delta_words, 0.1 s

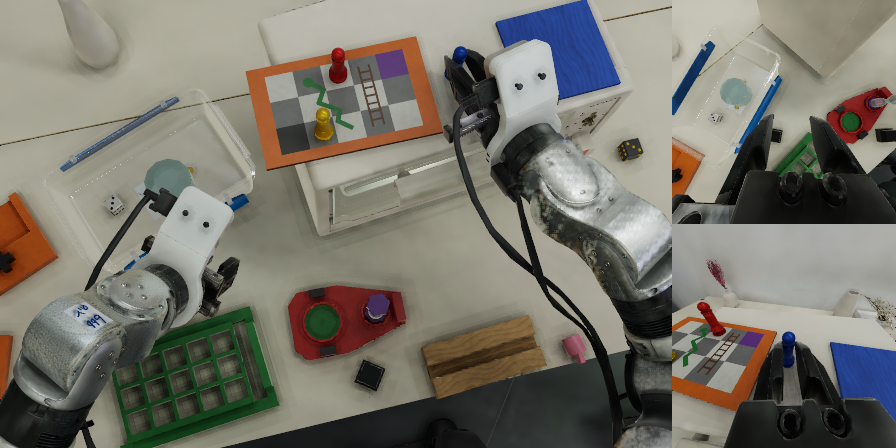R 110 613 311, -44 27 86, 89 0 46, 10. L -117 715 162, 26 83 49, 87 2 -49, 36. Camera 819, 0 97 26, 100 0 0

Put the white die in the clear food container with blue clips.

R tipaway 0 close 10 L right 22 up 4 near 11 cw 10 tipleft 1 open 1
